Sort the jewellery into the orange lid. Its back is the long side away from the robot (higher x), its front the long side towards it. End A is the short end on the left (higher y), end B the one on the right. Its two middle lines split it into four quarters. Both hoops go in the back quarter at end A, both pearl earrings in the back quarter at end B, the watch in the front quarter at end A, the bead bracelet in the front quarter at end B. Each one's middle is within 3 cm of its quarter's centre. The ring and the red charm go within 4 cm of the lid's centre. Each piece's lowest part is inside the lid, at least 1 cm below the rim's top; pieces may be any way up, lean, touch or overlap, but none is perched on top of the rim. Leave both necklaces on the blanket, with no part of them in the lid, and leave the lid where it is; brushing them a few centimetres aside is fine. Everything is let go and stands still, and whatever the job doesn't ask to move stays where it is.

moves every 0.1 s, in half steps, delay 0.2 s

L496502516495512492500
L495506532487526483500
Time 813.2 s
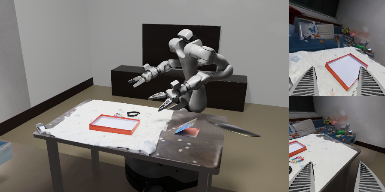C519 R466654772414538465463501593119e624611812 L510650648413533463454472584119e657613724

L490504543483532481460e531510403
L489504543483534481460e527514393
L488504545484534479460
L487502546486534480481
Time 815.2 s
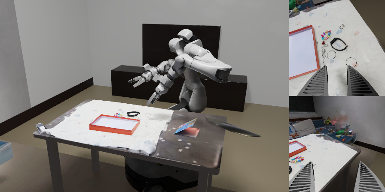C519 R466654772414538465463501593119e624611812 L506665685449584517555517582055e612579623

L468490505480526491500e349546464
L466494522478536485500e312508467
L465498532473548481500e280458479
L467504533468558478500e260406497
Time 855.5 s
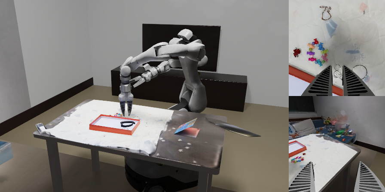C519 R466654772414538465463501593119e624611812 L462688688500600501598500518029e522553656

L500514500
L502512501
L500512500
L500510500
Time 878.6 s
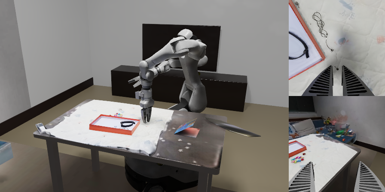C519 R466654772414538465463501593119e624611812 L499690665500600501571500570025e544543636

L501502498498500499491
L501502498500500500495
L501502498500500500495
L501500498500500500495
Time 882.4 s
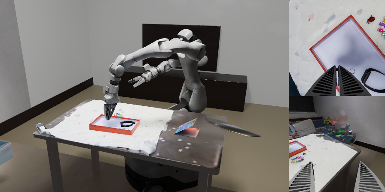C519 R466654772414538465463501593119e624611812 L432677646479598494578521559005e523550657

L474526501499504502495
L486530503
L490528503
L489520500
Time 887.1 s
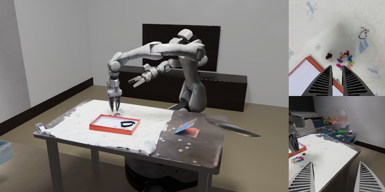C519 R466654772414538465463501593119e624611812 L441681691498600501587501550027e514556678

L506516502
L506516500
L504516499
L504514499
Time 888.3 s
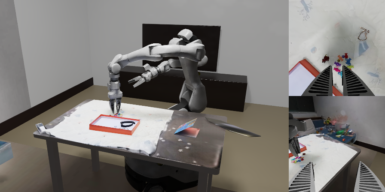C519 R466654772414538465463501593119e624611812 L442685693499600501587501549027e513559679

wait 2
L498508499
L498516499501500498500
L498512499
L499512504
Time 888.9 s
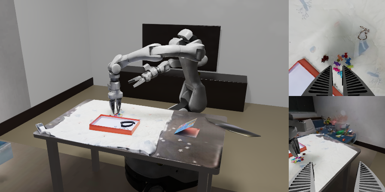C519 R466654772414538465463501593119e624611812 L442686692500600500587500550027e513559679

L499512504
L499514502
L499514502
L497510501
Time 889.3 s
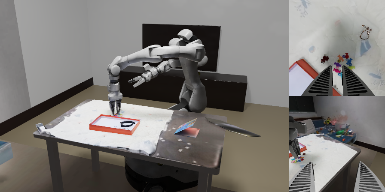C519 R466654772414538465463501593119e624611812 L442688692500600501586499550027e513561680

L496510501
L496510501
L497506501499500502479
L497502501499500502479
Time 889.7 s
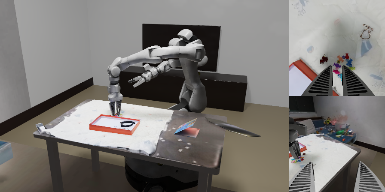C519 R466654772414538465463501593119e624611812 L442690692500600501586499550027e513563681

L499500504500500500492
L501498504
L501500504
hold
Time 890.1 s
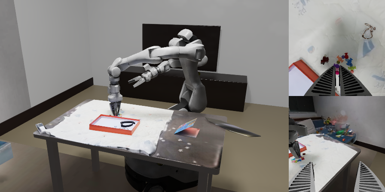C519 R466654772414538465463501593119e624611812 L442691692499600500587501550010e513563681

L501500503501500498504
hold
hold
hold
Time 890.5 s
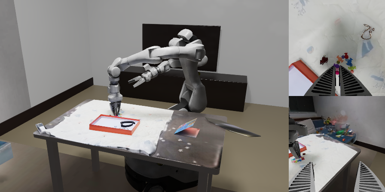C519 R466654772414538465463501593119e624611812 L442691693500600500586500550010e512563681

hold
L499468497
L497436497499500502500
L481418465499500508500
L468418437500498513500
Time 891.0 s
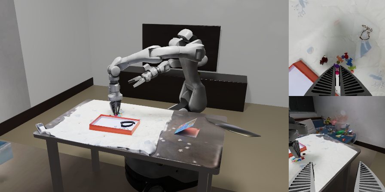C519 R466654772414538465463501593119e624611812 L442688693500600500587500550010e513561681

L459448425500498513500
L460476428498500510500
L464492429498500510500
L477492453500498506500e506506472
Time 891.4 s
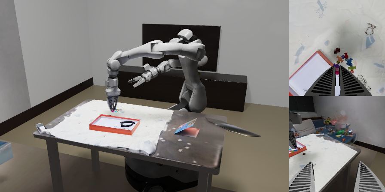C519 R466654772414538465463501593119e624611812 L437676682494600499587506550010e516554673

L476504451498498506500
L478518449500498506500
L477522447500500506500
L479518454500500506500
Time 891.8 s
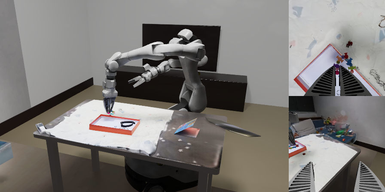C519 R466654772414538465463501593119e624611812 L431676672489599498586511550010e516555669

L487522472
L495526485
L497526490
L496522494
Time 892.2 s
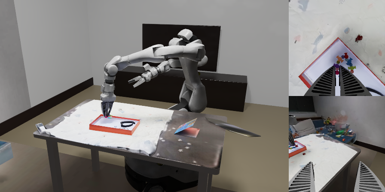C519 R466654772414538465463501593119e624611812 L428680665486599499586513550010e516559667

L498518495
L497514497
L497512497
L497510497497500501500
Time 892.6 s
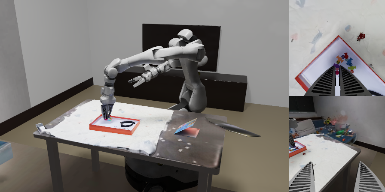C519 R466654772414538465463501593119e624611812 L428684664486599499586513550010e516562667

L497510497e501508492
L499512496e501510492
L505512498
L504504495500498500514
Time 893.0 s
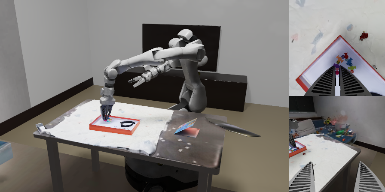C519 R466654772414538465463501593119e624611812 L426686664484599498586515549010e515563667

L501500496500498500514
L501498498500498500510
hold
hold
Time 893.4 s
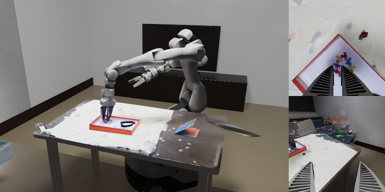C519 R466654772414538465463501593119e624611812 L427688663485599498586514549021e515564667

hold
hold
hold
hold
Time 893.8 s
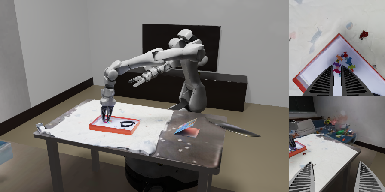C519 R466654772414538465463501593119e624611812 L427687663485599498586514550021e516564667

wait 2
L501474504
L501448509500502500500
L504444529501516498500
L506450547499530497500
L507468558497538497515
L509482563496538494515
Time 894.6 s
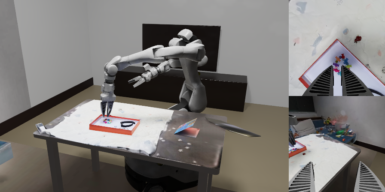C519 R466654772414538465463501593119e624611812 L428679667486599499589513544021e516559667

L511496570496538494509
L508502571498538495500
L506504541497524497500
L505512532497520497500
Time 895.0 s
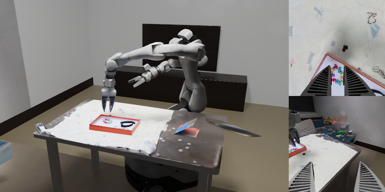C519 R466654772414538465463501593119e624611812 L429675680489599500597511521035e516555670

L507518534497522497500
L509520539499524497500
L507516522499514497500
L507520511499508497500
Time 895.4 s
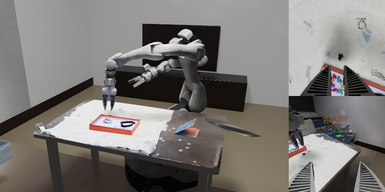C519 R466654772414538465463501593119e624611812 L430677689490600501599510506035e515556674

L504526506
L505526504
L501522503
L502518501
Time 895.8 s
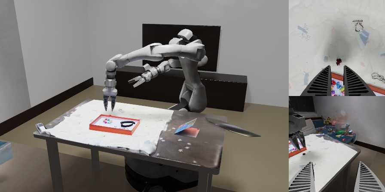C519 R466654772414538465463501593119e624611812 L431680692492600501600508502035e514558676

L502518501
L502518501
L502518501
L501514498
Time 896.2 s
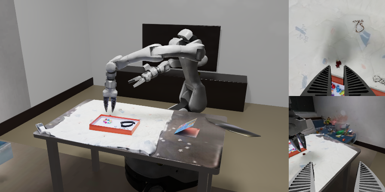C519 R466654772414538465463501593119e624611812 L431682693492600502600508501035e514559676

L499510496e498500510
L500508494e498498510
hold
hold
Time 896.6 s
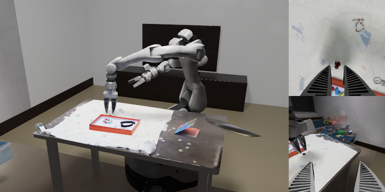C519 R466654772414538465463501593119e624611812 L431685693492600501600508501035e513560678

hold
hold
hold
hold
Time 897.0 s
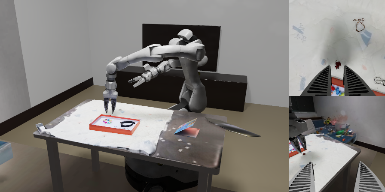C519 R466654772414538465463501593119e624611812 L431684693492600501600508501035e513560678

hold
L499508502500502500500
L501516504
L499514502
L501514498
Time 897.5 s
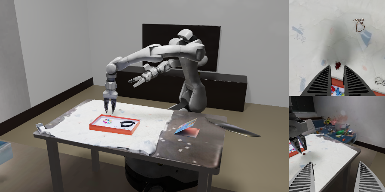C519 R466654772414538465463501593119e624611812 L431685693492600501600508500035e513560678

L501514496
L501516496
L499516497
L499512496
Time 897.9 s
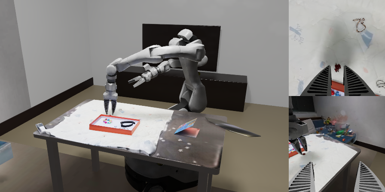C519 R466654772414538465463501593119e624611812 L431688694492600501600508500035e513562679

L499512496
L499512496
L498510495497502501472
L498504495497502501472
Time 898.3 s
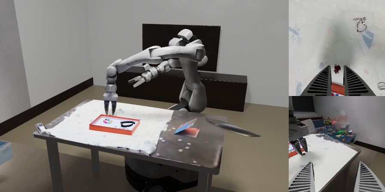C519 R466654772414538465463501593119e624611812 L431690694492600501600508500035e513563679

L499502496498500499487
L501502496498500499495
L503502497498500499496
L503504497
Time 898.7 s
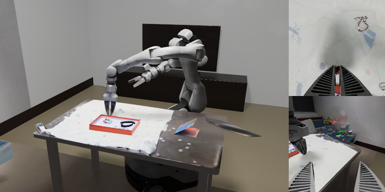C519 R466654772414538465463501593119e624611812 L431690694491600501600509500012e513564680

L500502494
L500502494
hold
hold
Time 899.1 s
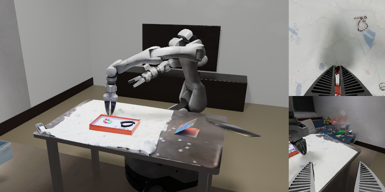C519 R466654772414538465463501593119e624611812 L431691694491600501600509499012e513564680

hold
L501470498
L501442498
L506422472501498498490
L515420448503494497490
L516446433503494497490
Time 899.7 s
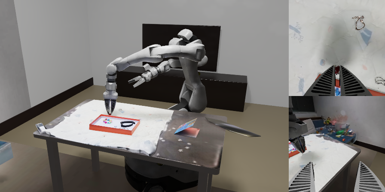C519 R466654772414538465463501593119e624611812 L432684692492600499600508499012e513560678

L518474432503496497490
L521488437503498497490
L522492435501496496490
L520496433501496496490
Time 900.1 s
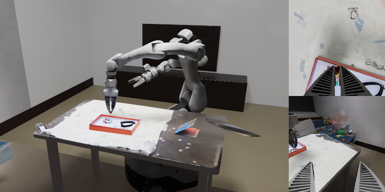C519 R466654772414538465463501593119e624611812 L436676679495600500600505504012e517553670

L520498435
L517510436501498496490
L516522446e503514486
L514526456501498496490
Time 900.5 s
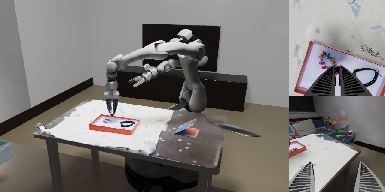C519 R466654772414538465463501593119e624611812 L440676665498600500600502506012e519553663

L508518473
L505522487
L503526497
L498524499
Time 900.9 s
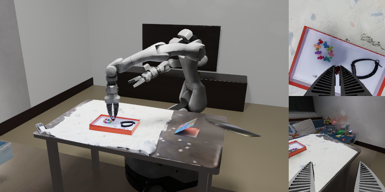C519 R466654772414538465463501593119e624611812 L443681656500600500600500508012e519556661

L498520499502500501490
L497516501
L497512503
L497512503e495502513
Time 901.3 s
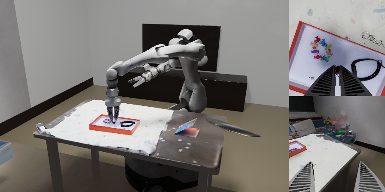C519 R466654772414538465463501593119e624611812 L443685655501600500600499509012e519559661

L495508502e494498515
L490500511
L490502509
L495504509
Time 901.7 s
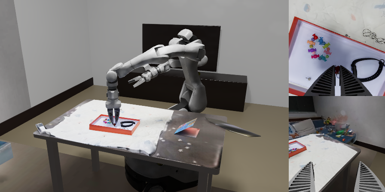C519 R466654772414538465463501593119e624611812 L444688654501600500600499509012e518560662

L497502509502500501516
L497500509502500501516
L495500507502500501514
L497500508
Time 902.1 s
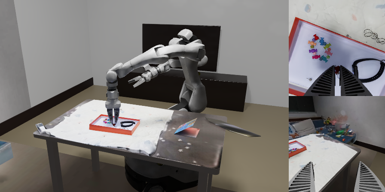C519 R466654772414538465463501593119e624611812 L443688654501600500600499508018e518560663

L498500510
L499500508
L498500506
L499500504
